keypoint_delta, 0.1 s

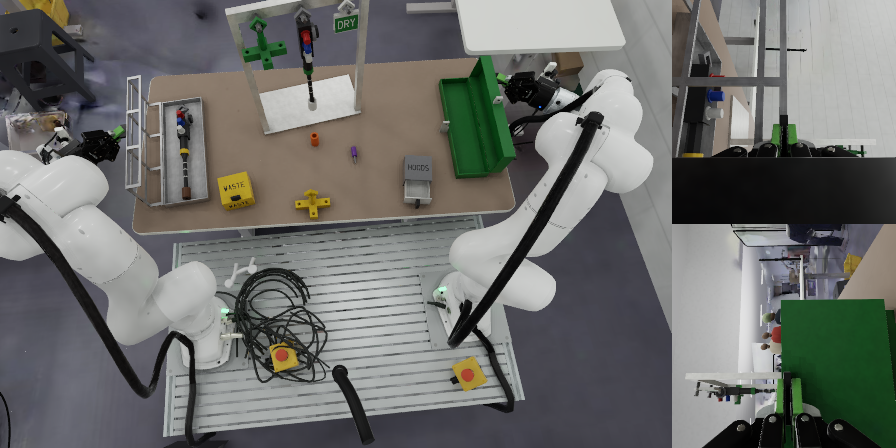R 517 1005 862, -88 -5 48, -6 100 0, 7. L -648 971 648, 74 -4 68, -5 -100 -1, 8. Camera 1127, -1 94 34, 100 1 0

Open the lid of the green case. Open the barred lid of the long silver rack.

R507511502501497500500483500 L491510500499496499500480499
